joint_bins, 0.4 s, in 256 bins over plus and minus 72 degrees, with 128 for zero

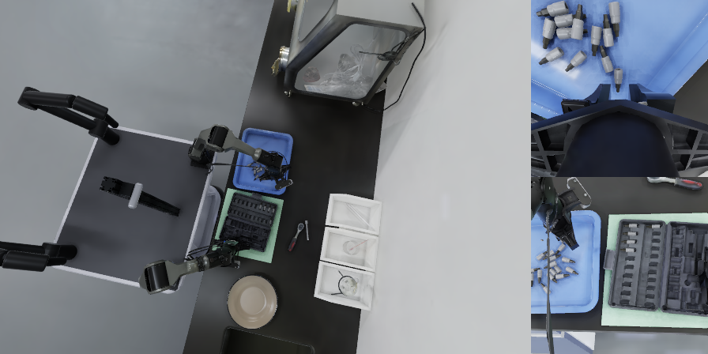R joints 29 103 -55 29 40 94, 267 -75 30, 3 35 -94, 100 5 5, 0. L joints -5 115 -81 -1 59 50, 391 262 42, 5 -1 -100, 81 58 3, 21. Camera 400 -88 1337, -4 25 -97, 98 20 1

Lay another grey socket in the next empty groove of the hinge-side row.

128 128 128 128 128 128 0 128 132 128 128 128 128 64
